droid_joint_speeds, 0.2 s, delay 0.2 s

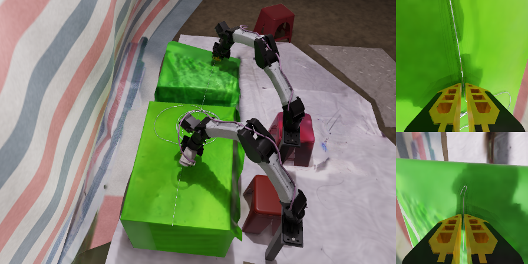R joints -47 147 129 -46 -8 47, 423 -648 23, 39 -22 -90, -92 0 -39, 5. L joints -29 134 101 -39 -15 -113, 469 14 6, 39 8 -92, 92 -9 38, 6. Camera 283 762 1192, 10 -60 -80, -99 -17 0

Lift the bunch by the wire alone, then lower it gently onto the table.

[0.00, -0.01, -0.01, 0.02, -0.01, 0.00, 0.80, 0.00, 0.00, 0.00, 0.00, 0.00, 0.00, 0.74]
